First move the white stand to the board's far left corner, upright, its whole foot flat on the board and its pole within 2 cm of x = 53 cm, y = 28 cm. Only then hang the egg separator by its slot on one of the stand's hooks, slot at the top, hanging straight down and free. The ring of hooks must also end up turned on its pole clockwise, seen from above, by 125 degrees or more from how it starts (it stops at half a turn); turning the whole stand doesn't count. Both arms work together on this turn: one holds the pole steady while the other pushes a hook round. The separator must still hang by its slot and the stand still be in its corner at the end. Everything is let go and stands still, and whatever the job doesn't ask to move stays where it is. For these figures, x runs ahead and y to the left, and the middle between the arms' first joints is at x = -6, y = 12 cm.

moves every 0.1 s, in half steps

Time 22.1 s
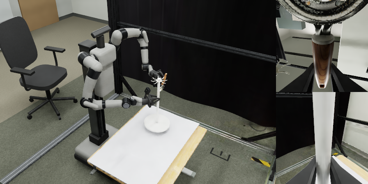C535 R539777632595501531531501405019e405770615 L550761671566500425575500566024e502696751

R572498502500508500490
R574498502498508501490
R573498501498508501490
R573496503500506500490
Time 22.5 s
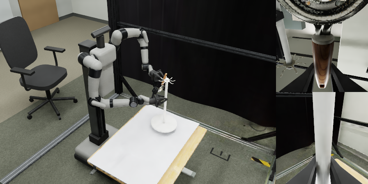C535 R553777631597502526526501403019e419771619 L550761671566500425575500566024e502696751

R576498504500506500490
R572496502499508498490
R573496503
R573498501
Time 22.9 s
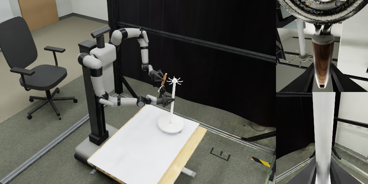C535 R567778631598502522522501402019e432769623 L550761671566500425575500566024e502696751

R566500501500502500490
R542494508
R522508511
R513526505
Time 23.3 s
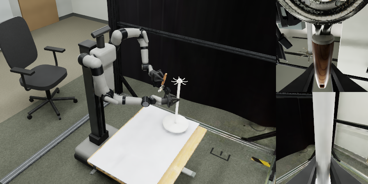C535 R575779631598500521521501402019e440766626 L550761671566500425575500566024e502696751

R508538502
R506530505
R508514509
R510508510
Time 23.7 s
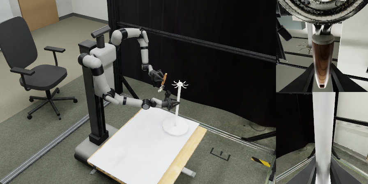C535 R576785631598501520520502402019e443765628 L550761671566500425575500566024e502696751

R508510509
R506512505
R506514505
R505516507
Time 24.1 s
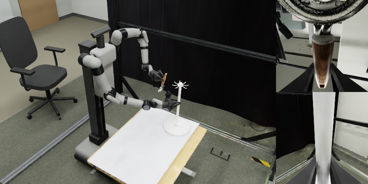C535 R577786631598500520520501402019e445764629 L550761671566500425575500566024e502696751

R500516507
R497516507
R497516507
R497516507
R497516507
R498512504
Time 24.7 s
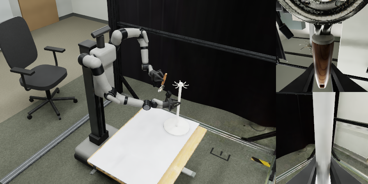C535 R577786631598500521521500402019e445764629 L550761671566500425575500566024e502696751

R498510504
R498510504
R497510502
R498508501
R497508499
R498506501
R499506498
R499504498
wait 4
R500502500500500500533
R500502500500500500533
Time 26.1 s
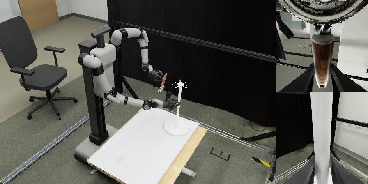C535 R577787632598500521521500402033e445764629 L550761671566500425575500566024e502696751

R500502500500500500527
R500496500499500498507
hold
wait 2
R486498497
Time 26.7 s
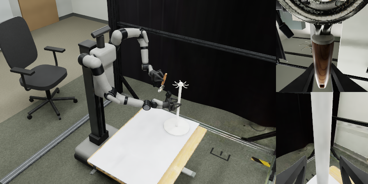C535 R577786632598500521521500402050e444764628 L550761671566500425575500566024e502696751

R472498495
R450500484495500503500
R433502473490500507500
R454506479492500503500
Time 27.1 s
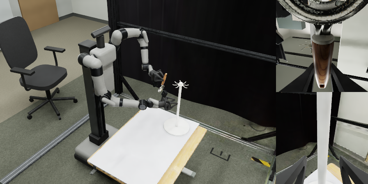C535 R568784629597501522522497403050e435768623 L550761671566500425575500566024e502696751

R471494479483496507500
R476472480472492509500
R472450473462492509500
R471448472462494509500
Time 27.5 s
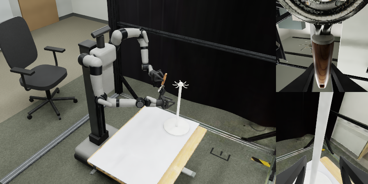C535 R563779626596512526528481406050e428765614 L550761671566500425575500566024e502696751

R467454484462492512500
R467458487463492513500
R467454487463492513500
R466450489463492513500
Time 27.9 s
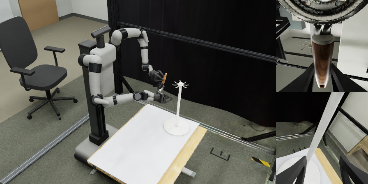C535 R556770624593528526535462414050e424757603 L550761671566500425575500566024e502696751

R467452498464492515500
R470450499464492515500
R472448502464492515500
R475446503465492517500
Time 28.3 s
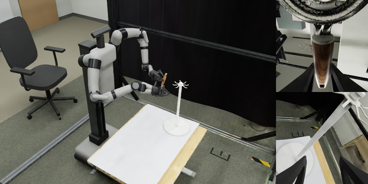C535 R550761624587544523545448427050e424745594 L550761671566500425575500566024e502696751

R480446506466492518500
R485444506465492517500
R491442508465490517500
R497440509468490517500
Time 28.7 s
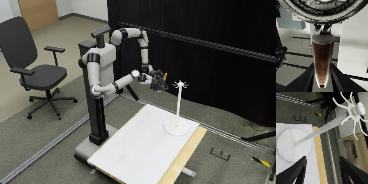C535 R546752626578561516558441443050e429729589 L550761671566500425575500566024e502696751

R507438510469492519500
R516438513469492519500
R527438515469490519500
R535436512470488520500
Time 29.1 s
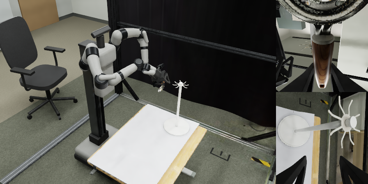C535 R549742628566575507570442460050e439710591 L550761671566500425575500566024e502696751

R548434510470488520500
R558434514470488520500
R536458517484492511500
R511480516494496502500
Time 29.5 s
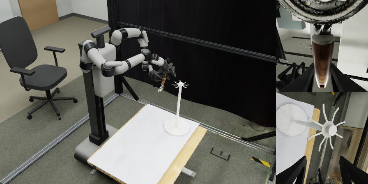C535 R558731629557582499579445472050e449695598 L550761671566500425575500566024e502696751

R499502506
hold
hold
hold
L515494475e510502486
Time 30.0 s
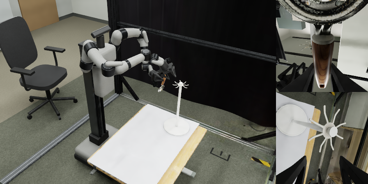C535 R558732629557582499579445473050e449695599 L550761671566500425575500566024e503696749

L541482416499496498490e527506457
L554468363e540506431
L541460372e533500436
L516476435e514496468
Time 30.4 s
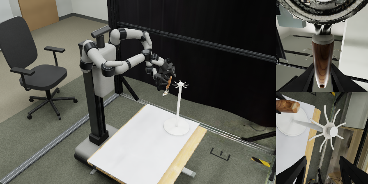C535 R558732629557582499579445473050e449695599 L557755649565498424576501565024e509697740

L509498492
L511508509504494502490
L507506507504494502490
L506504505
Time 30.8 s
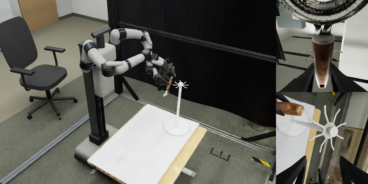C535 R558732629557582499579445473050e449695599 L558756649566499425575500566024e509696739

L503502505
L502502503
hold
hold
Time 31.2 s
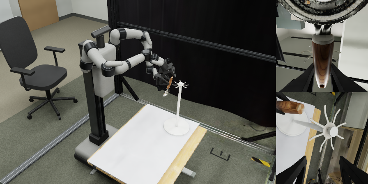C535 R558732629557582499579445473050e449695599 L558756649567500426574500567024e509696739

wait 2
L502502496
L505502494
L507502493
L505502489
L506500488
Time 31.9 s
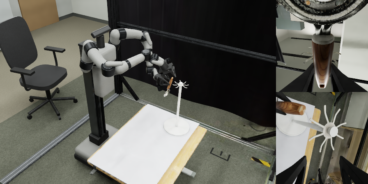C535 R558732629557582499579445473050e449695599 L559757648567500426574500567024e509696739

L508502487
L508504490e506502481
L505502487e506502481
L503498486
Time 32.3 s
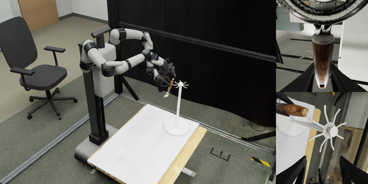C535 R558732629557582499579445473050e449695599 L560758647568501426574499568024e510697736

L504494485
L506494491
L500496493
L499498496
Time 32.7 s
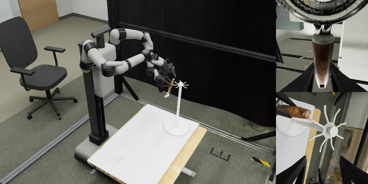C535 R558732629557582499579445473050e449695599 L561758646568501427573499568024e510697736

L499498496
L499498496
L499498496
L499496496
L499496496
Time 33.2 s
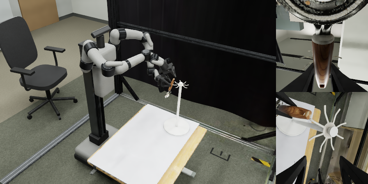C535 R558732629557582499579445473050e449695599 L561758646568500427573499568024e510697736

hold
hold
hold
hold
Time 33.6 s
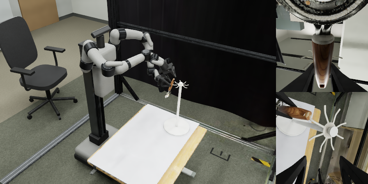C535 R558732629557582499579445473050e449695599 L561758646567500426574499567024e510697735

hold
L502500496
L505500494
L505500494
L504502495
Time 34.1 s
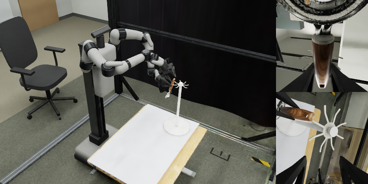C535 R558732629557582499579445473050e449695599 L562757645567499426574500567024e511698735

L504504495
L504504495
L504504495
L504504495
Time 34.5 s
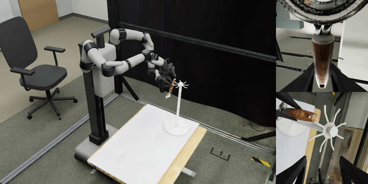C535 R558732629557582499579445473050e449695599 L563757644567499426574500567024e511698734

L504504495
L504504495
L504506495
L504508492
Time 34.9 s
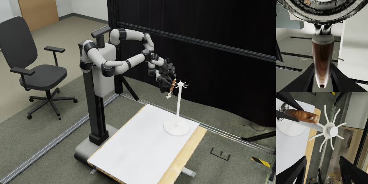C535 R558732629557582499579445473050e449695599 L564757643567499426574500567024e511699733

L508508490499502498490
L508508490498502497490
L504510492498500497490
L501506494
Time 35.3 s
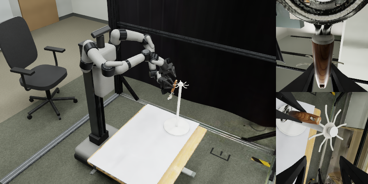C535 R558732629557582499579445473050e449695599 L565759641567497426574500567024e512701732

L503502493495500496490
L505500494494500495490
L505506494494498495490
L504506495494498495490
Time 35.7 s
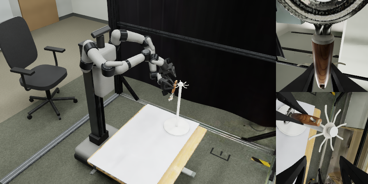C535 R558732629557582499579445473050e449695599 L566759640566492425575500566024e513705729

L507506495494498495490
L507504495494498495490e505514475
L507506495493496493490e505516472
L505508494493498493490
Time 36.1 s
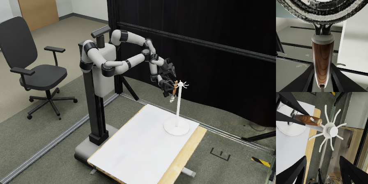C535 R558732629557582499579445473050e449695599 L567759639566484426575500567024e514709725

L504508495492498491490
L503510498492498491490
L502510496494498495490
L502506499
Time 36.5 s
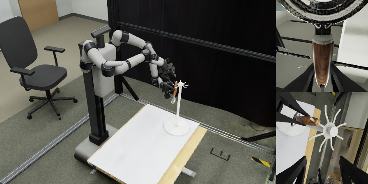C535 R558732629557582499579445473050e449695599 L568761638565478427575500566024e514714722

Le499498488
Le500496490
hold
hold
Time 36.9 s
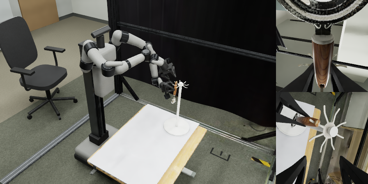C535 R558732629557582499579445473050e449695599 L568761638565477427575500566024e514714721

L502502503
hold
hold
hold
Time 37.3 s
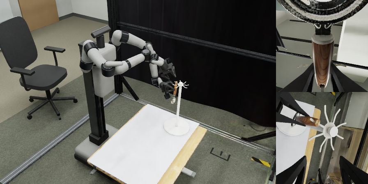C535 R558732629557582499579445473050e449695599 L568761638565477427574500567024e514714721

hold
R500500500500500500460 L500500500500500500527
R500500500500500500460 L500500500500500500527
R500500500500500500466 L500500500500500500523
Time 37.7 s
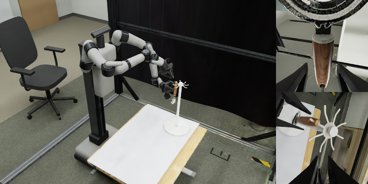C535 R558732629557582499579445473007e449695599 L568761638565477427575500567046e515714721

R500500500500500500486 L503500501498500501506
hold
hold
L496498498
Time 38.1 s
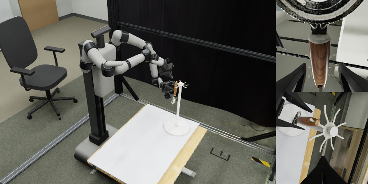C535 R558732629557582499579445473000e449695599 L568761638566477428574500567049e514713721

R502502496 L489506505503502501500
R502502492500498500500 L483512514505502504500
R502504492 L479516519506500505500
R501506487 L487514524506498505500
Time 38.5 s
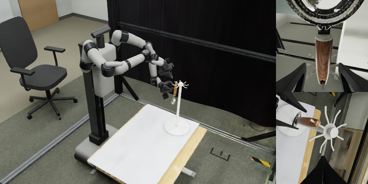C535 R558732630557582500579445474000e448695598 L565763640565481427575501566049e514712723

R501506484500498500500 L488512521507498503500
R503506483 L488514521508498504500
R501506484 L493512515505498504500
R501504484 L495516511507498503500e499492496
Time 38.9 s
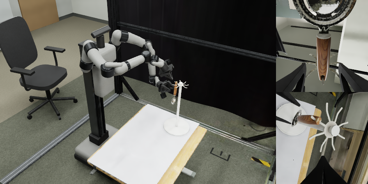C535 R558733628557582501580445475000e448696598 L562766643565486426575500566049e514711725

R501502487 L492524510509498506500e499492496
R501504484500500500500 L495524511507496507500
R503506483 L493520507507498507500
R503504483502500499500 L490530510512498506500
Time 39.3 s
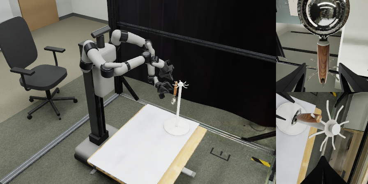C535 R558734627557582501580445476000e447696597 L560771645567492426574500567049e514710725

R501502484 L490530510512498506500
R500502483500500500500 L492528510509498506500
R502500489 L496518508505496504500
R503500486 L495522506508496504500
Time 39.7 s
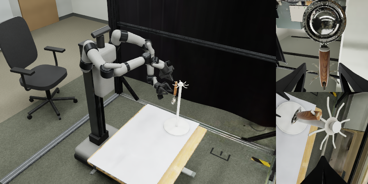C535 R558735625556583502580445476000e447697597 L558775646567498426574499567049e514710725

R503502486501498497500 L495530506510496508500
R501502484 L495534506510496508500
R501504484 L493532505507496507500
R503500486 L489536505508496509500
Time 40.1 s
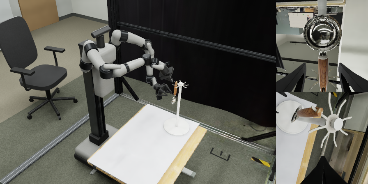C535 R558736624556583503581446477000e446698596 L558780647569504428572498569049e513710725

R504498488 L488538504510496508500
R504500485500500500500 L488536504510496508500e498512508
R503502483 L493530505507496507500e498512511
R503500486 L498528504506494505500
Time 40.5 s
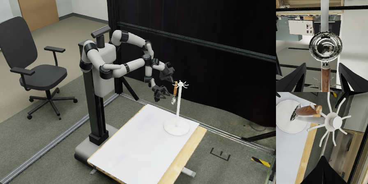C535 R558736622556582503581445478000e446698596 L555786647570512430571498570049e513712726

R503502486499498498500 L501530502508494504500
R501502484 L503532498507494507500
R502504482 L504532495507492507500
R503502483 L501532494507494507500
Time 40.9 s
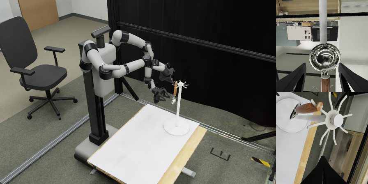C535 R558737621556582503581445479000e445698595 L555792647572518433569498573049e513714725

R504500485 L499532496507494507500
R504500485502500499500 L502532496507494507500
R501500484 L503526498506494505500
R501502484 L505524494506494505500
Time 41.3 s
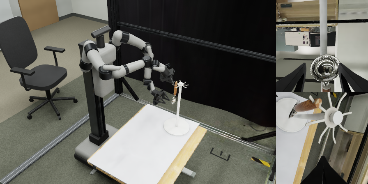C535 R559737620557582504581445479000e445699595 L555797646573524436566498575049e514716723

R503504486500498500500 L510526490506494505500
R504504488 L513528486505492507500
R501502484 L509530489505492507500
R501502484 L506530488506494508500
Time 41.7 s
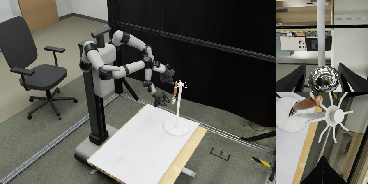C535 R559738619557582504581445481000e444699594 L558802644575529441562498578049e514719721

R503502483502498499500 L509530489506494508500
R501504484 L510526486505496507500
R500506483 L504524488505498507500
R504504488 L507522485505498507500
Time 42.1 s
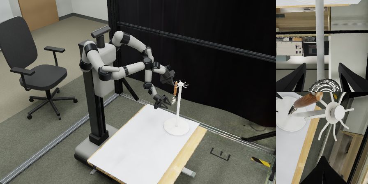C535 R559739617557582506582445481000e444700594 L560807642576534445559498581049e513722718

R504502492500498500500 L515520483503496505500
R507500495 L516518481502496506500
R505500497 L514522481503496508500
R508502497500498500500 L512522482503496508500
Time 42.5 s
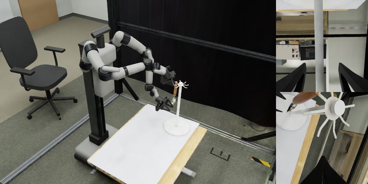C535 R560740615556582506582445482000e444700594 L564810639577537449556498583049e513724715

R507502503 L514520481502496506500
R507502500502496499500 L512520482502496506500
R506500501 L511520485503496508500
R506500501 L511514485502498506500
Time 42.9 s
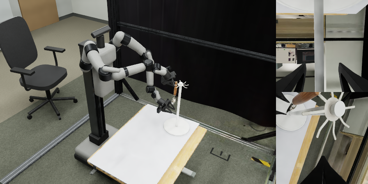C535 R560740615556582507582445483000e444700594 L567814636578540452553499585049e513727712

R506500505 L513508484
R507498507 L513506486
R506498505 L509508489502500503500
R505498504 L509508489
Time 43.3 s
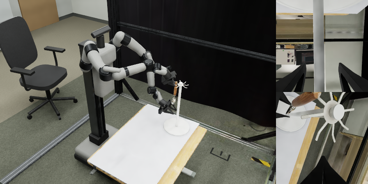C535 R561740616556582507582445484000e445701595 L570814634578541453552498585049e513728710

R504498502 L509506489
R504498502 L508506490499500503500
R505498504 L504506492
R505498504 L504506492
